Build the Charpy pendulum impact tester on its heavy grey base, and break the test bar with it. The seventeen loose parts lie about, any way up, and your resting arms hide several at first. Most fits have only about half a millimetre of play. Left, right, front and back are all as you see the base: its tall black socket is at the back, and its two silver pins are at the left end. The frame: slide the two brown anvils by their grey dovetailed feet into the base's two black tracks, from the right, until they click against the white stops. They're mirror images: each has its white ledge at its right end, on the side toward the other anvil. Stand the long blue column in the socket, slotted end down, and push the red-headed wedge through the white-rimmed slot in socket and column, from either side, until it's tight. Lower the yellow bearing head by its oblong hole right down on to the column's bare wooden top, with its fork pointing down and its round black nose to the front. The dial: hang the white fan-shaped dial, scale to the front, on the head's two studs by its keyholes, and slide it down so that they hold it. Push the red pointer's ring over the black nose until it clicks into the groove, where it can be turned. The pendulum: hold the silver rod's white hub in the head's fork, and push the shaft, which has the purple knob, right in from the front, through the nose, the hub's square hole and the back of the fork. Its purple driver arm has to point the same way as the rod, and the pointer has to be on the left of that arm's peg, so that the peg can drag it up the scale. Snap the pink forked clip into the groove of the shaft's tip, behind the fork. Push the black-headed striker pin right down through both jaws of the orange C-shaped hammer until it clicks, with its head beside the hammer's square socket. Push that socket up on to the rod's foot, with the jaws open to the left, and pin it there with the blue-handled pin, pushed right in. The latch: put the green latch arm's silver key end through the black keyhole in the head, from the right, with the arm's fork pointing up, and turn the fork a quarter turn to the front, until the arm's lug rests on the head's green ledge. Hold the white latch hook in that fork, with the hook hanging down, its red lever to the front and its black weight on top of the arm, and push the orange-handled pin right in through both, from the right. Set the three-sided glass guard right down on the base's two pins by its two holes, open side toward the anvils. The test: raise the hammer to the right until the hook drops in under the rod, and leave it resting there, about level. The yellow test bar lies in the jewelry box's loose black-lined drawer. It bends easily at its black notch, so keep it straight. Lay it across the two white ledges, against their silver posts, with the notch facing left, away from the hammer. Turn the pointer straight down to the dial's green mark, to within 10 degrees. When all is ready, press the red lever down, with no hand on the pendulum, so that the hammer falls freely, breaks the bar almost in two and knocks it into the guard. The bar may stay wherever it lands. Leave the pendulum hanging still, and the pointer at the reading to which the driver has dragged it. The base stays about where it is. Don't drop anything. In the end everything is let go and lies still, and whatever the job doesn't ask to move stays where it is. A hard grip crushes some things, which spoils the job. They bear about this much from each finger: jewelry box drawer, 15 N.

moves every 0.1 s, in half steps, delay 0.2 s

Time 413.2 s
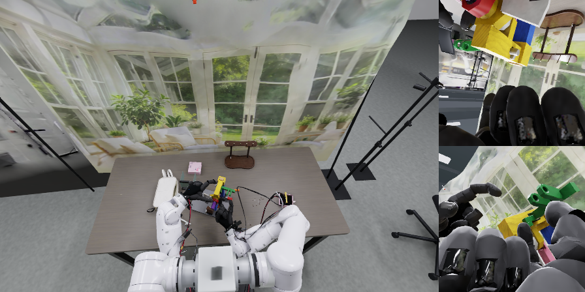C549 R500757373531448580594503465033e576727334 L481742379587549493525470592073e439761275

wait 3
L470506502492496508460
L442514507485490513460
L448508507489490511482
L450508505489490511500
L438512506485488515500
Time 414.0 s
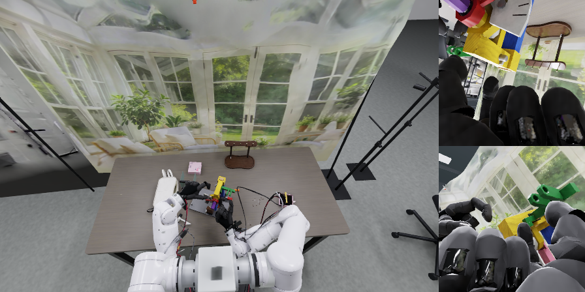C549 R500757373531448580594503465033e576727334 L475744379584553493523477595032e436761276

L450508507489490511500
L450508505489490511500
L440514505483488515500
L450510505487490511500
L452510503489490511500
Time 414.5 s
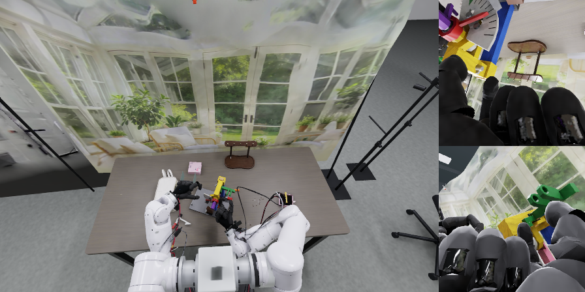C549 R500757373531448580594503465033e576727334 L462747380579561493516492598032e430760277

L440520503483486515500
L452514503487488513500
L454516501489488513500
L444526497485484517500
L454520497487488513500
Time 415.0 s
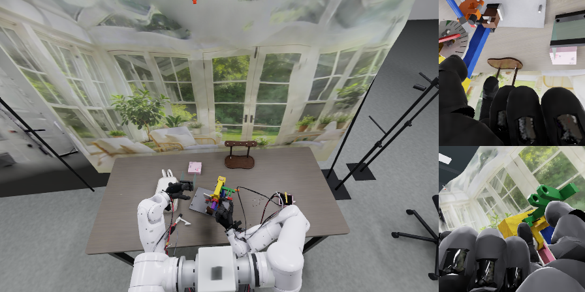C549 R500756373531448580594503465033e576727334 L450751381572569492506505600032e424760280

L456522496487488513500
L446532495483482519500
L458524496487486513500
L462524494489486513500e470494490
L449536489485482519500e465492486
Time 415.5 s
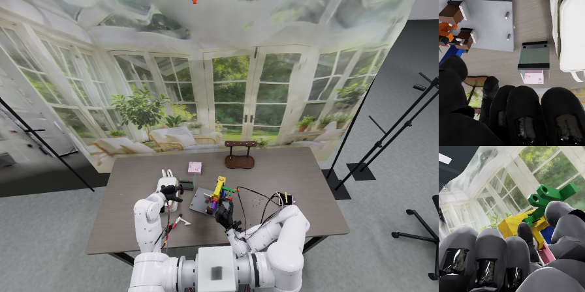C549 R500756373531448580594503465033e576727334 L437758380563577491491518598032e420759280

L463528490489488515500
L467526488489486515500
L455536485485480519500
L451542481483478523500e473492482
L455542479485476523500e473490480
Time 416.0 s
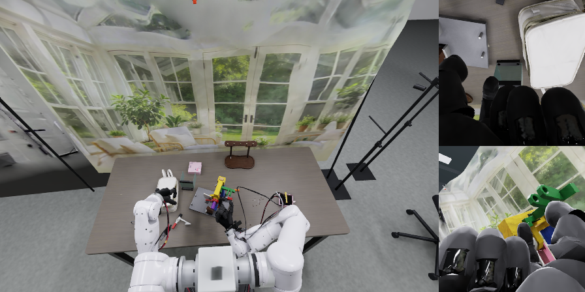C549 R500756373531448580594503465033e576727334 L426765378553585492474525593032e415758277

L459544476487476523500
L465544474487476523500
L473544474489476523500
L479542475491476524500
L489546473491476524500
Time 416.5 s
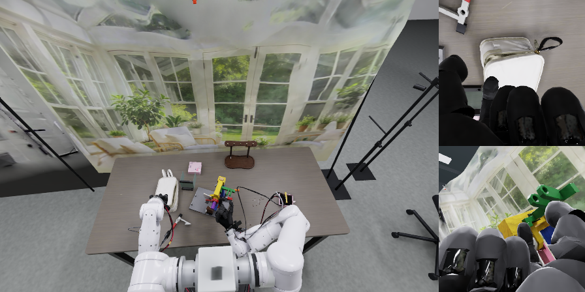C549 R500756373531448580594503465033e576727334 L415774373537592491450528582032e412757274

L497548474493476524500
L512554473495476522500
L520558473495474522500
L535558476497478520500
L545552483499484516500
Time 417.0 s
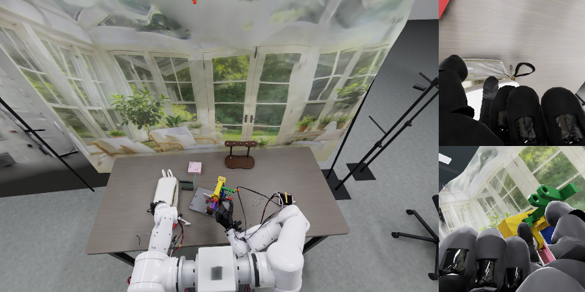C549 R500756373531448580594503465033e576727334 L410785368517598493427517566032e415757269

L543546484499490510500e571510486
L527528491500494504500e563506486
L523524491500494504500
L514520493502492508500
L523524491500494506500
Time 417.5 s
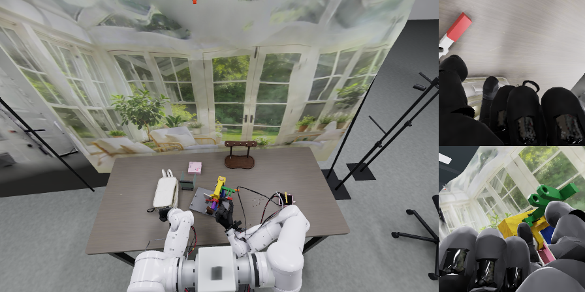C549 R500756373531448580594503465033e576727334 L417795364504600495416506554032e430760267

L518518495e548500493
L514516497500496502500e550498493
L512516493500494502500
L510514493500494504500
L512514495500496504500
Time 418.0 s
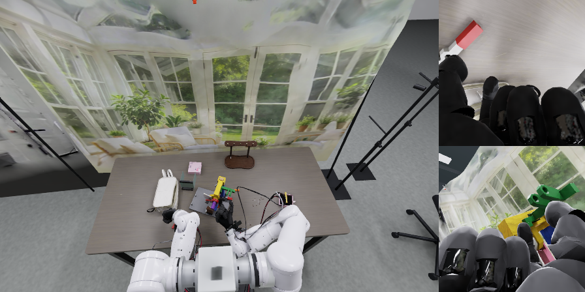C549 R500756373531448580594503465033e576727334 L421799363500600496414502550032e438760266

L510512497e530496496
L506506498e524498495
L502504496
hold
hold
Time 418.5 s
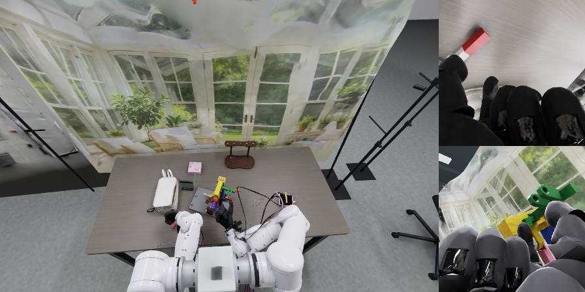C549 R500756373531448580594503465033e576727334 L423801362498600497412500548032e443759265

hold
L500506500
L500512500
L500516500
L500516500
L500512498
L498512498e510498501
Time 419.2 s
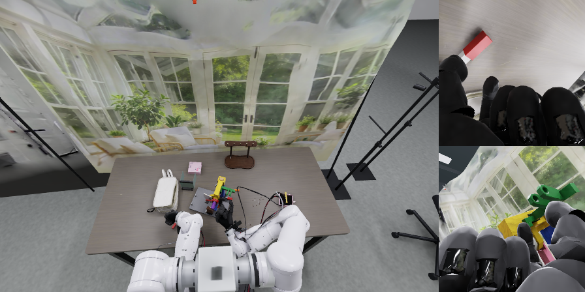C549 R500756373531448580594503465033e576727334 L423804362498600496412500548032e443759265

L498514500498500502500e510500501
L500516498
L500514500
L500510502
L500512502
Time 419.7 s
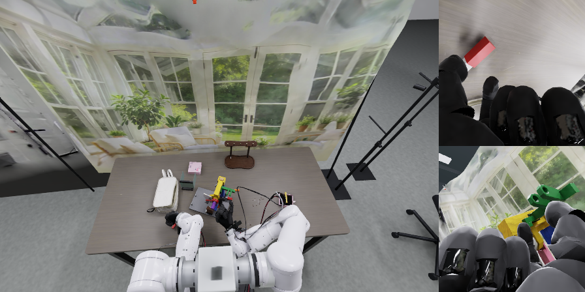C549 R500756373531448580594503465033e576727334 L422807362497600495412500548032e444759265

L500512502
L500514500
L500510500
L498510500
L498512500
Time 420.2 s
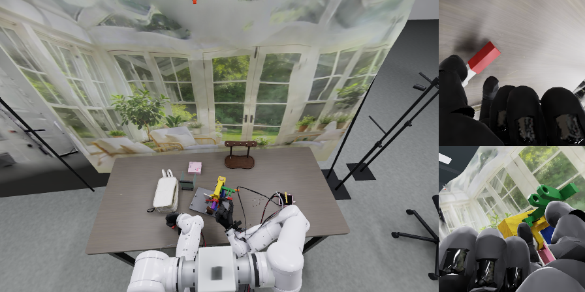C549 R500756373531448580594503465033e576727334 L423810362497600495412500547032e444759265

L498516500
L500510502
L498506502500500500488
L498504502500500500488
L498506500500500500494
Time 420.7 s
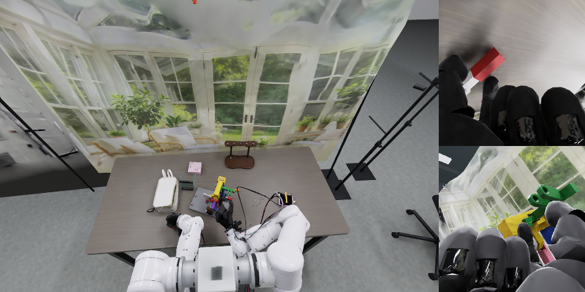C549 R500756373531448580594503465033e576727334 L423813361497600495412500548030e444759265

L500506502
L500504502
L500500500
hold
hold
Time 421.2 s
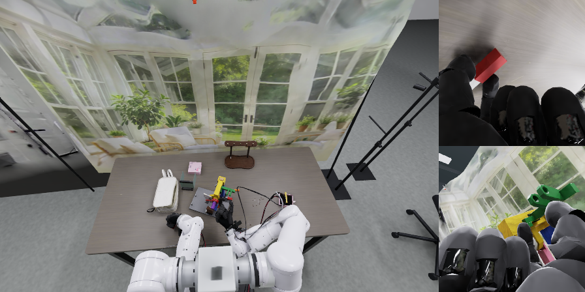C549 R500756373531448580594503465033e576727334 L422814361497600495412500547021e443759265

hold
L500500500500500500480
L500500500500500500480
L500500500500500500494
L500500500500500500494
L500500500500500500494
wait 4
L500478500
L500456500
L504452508502514500494
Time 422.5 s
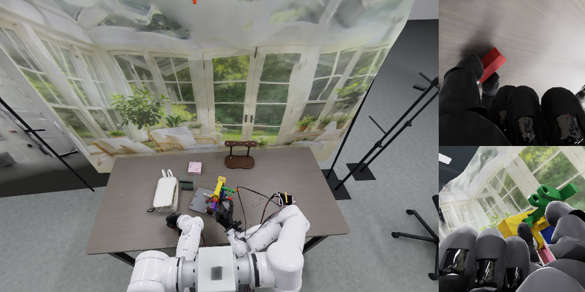C549 R500756373531448580594503465033e576727334 L422814361497600495412500548010e443759265

L509462511502528498494
L508478508500534500494
L508488508502536500494
L508496508502538500494
L506496508500538500494
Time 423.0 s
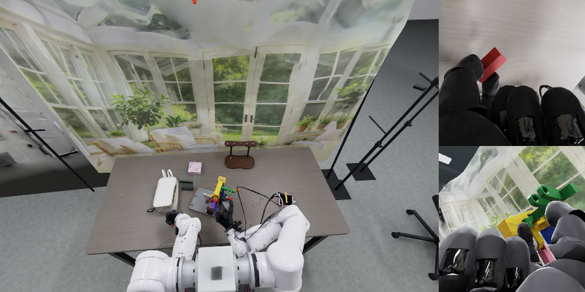C549 R500756373531448580594503465033e576727334 L424806363497600495422500563010e438759261

L506496508500538500494
L506494508500538500494
L504496508500538500494
L501496510502536500494
L501496510502536500494
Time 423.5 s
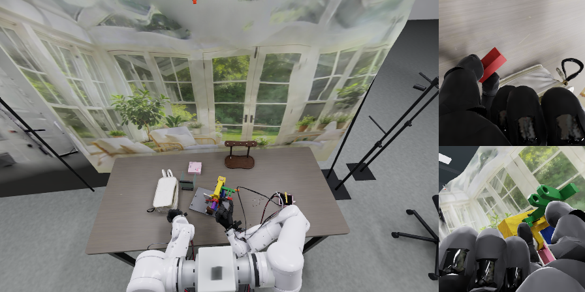C549 R500756373531448580594503465033e576727334 L426805365497600496446502584010e426757256

L504496508500536500494
L501496510500536500494
L501496510502538500494
L501496510502538500494
L501498510500536500494
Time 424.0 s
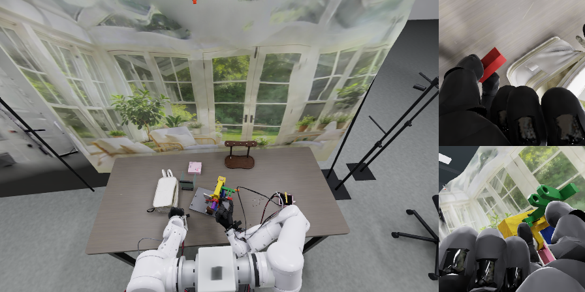C549 R500756373531448580594503465033e576727334 L428805367497600498480502598010e413753255

L501498512500536500494
L501496514502536500494
L499496514502538500494
L501498512500538500494
L499498514500536500494
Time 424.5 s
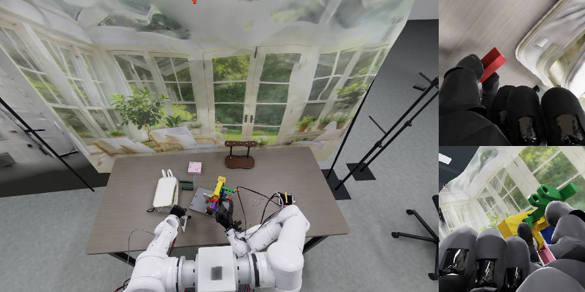C549 R500756373531448580594503465033e576727334 L431805369498600499514501599010e401749258

L501498514500536500494
L503504512500536500494
L505510512502536500494
L502516508502522500494
L498518504500508502494
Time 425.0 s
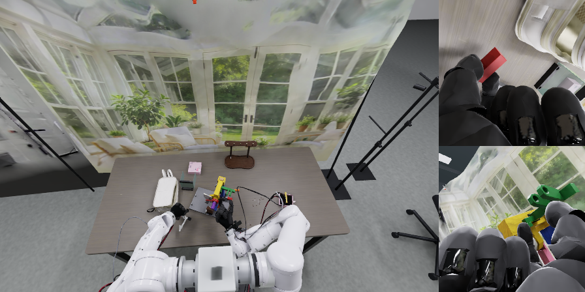C549 R500756373531448580594503465033e576727334 L432805371499600499543501590010e392744264

L502516500
L502514502
L502514502
L502514502
L504510502
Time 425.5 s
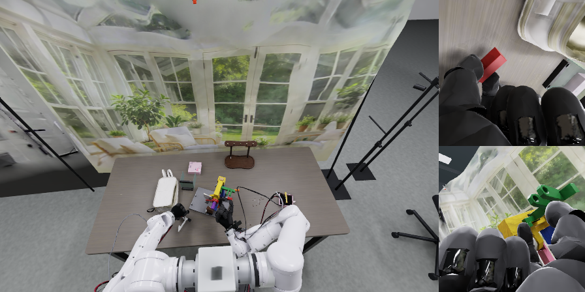C549 R500756373531448580594503465033e576727334 L432809372498600500552501586010e390744268

L504504502
hold
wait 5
L500506500
L500510500498500498494
L498514498
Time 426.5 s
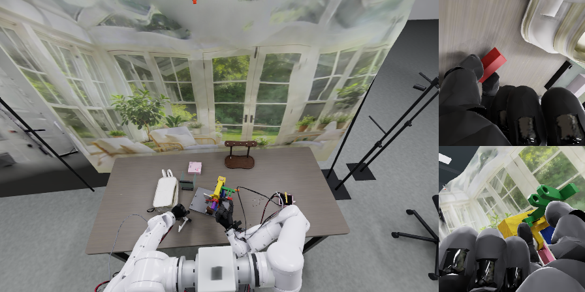C549 R500756373531448580594503465033e576727334 L432811373498600500552501586010e390744268

L498512498
L500510498
L500506500
L500504500
L500504500
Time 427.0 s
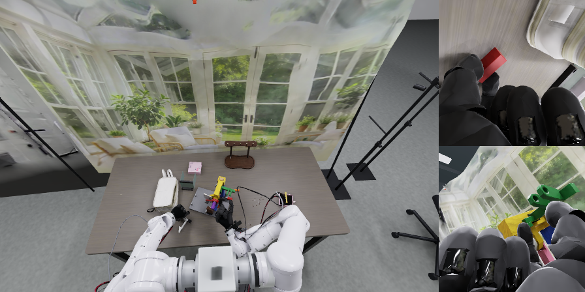C549 R500756373531448580594503465033e576727334 L432814372499600499552501586010e391745269

L500504500
L500504500
L500500500
hold
hold
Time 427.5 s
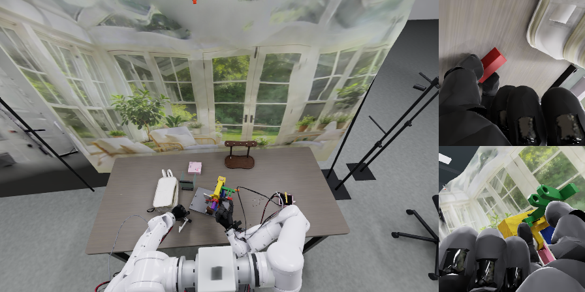C549 R500756373531448580594503465033e576727334 L432814373499600499552501586010e391745269

hold
L500500500500500500518
L500500500500500500518
L500500500500500500511
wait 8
L500482500
L500462500
L482448501
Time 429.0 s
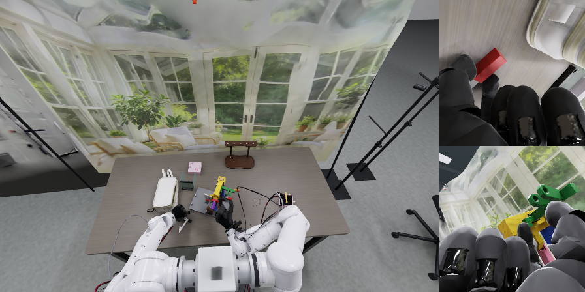C549 R500756373531448580594503465033e576727334 L432814373499600499552501586021e391745269

L468448500
L444460497500496502500
L430470496
L450486497
L454480497
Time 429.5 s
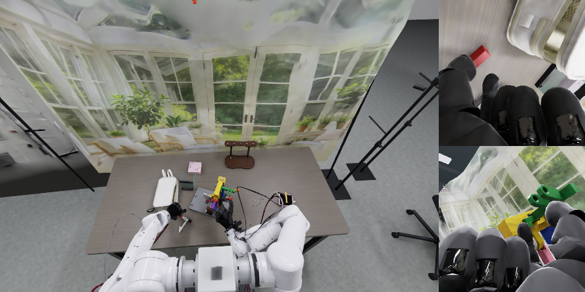C549 R500756373531448580594503465033e576727334 L425803372500600498551501586021e387740266

L446470495500498500500
L454474501
L458470502
L452460497
L448462505
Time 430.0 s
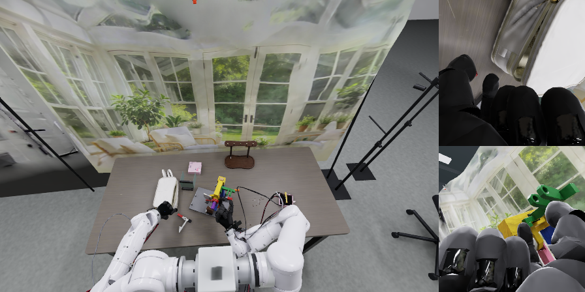C549 R500756373531448580594503465033e576727334 L414798371499600498550502587021e382735264

L464476506
L476488503502502500500
L480490503
L482492503
L484492505
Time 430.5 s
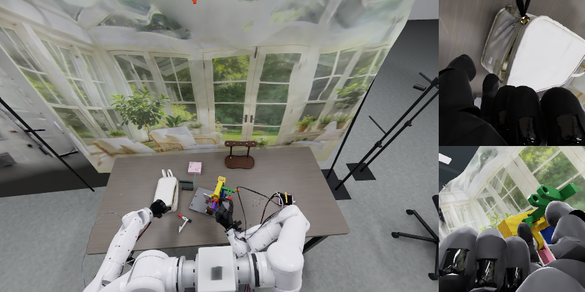C549 R500756373531448580594503465033e576727334 L406792371500600499550501586021e378730263

L484492505500502500500
L482490503
L488490505
L494496504
Le494490502
